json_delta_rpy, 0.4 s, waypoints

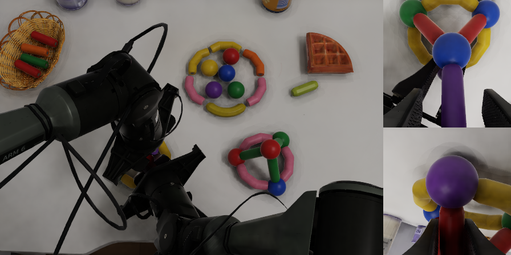R 220 83 49, 68 30 -67, -59 77 -25, 17. L 220 83 130, 0 0 -100, 86 -52 0, 45. Camera -2 4 805, 36 1 -93, 2 -100 -1

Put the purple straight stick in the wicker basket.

{"right": {"position": {"x": 1.4, "y": -1.7, "z": -1.5}, "rotation": {"roll": -0.1, "pitch": 0.1, "yaw": 0.0}, "grip": 0.05}, "left": {"position": {"x": -1.1, "y": -1.6, "z": -1.3}, "rotation": {"roll": 0.3, "pitch": -0.2, "yaw": -0.3}, "grip": 0.46}}
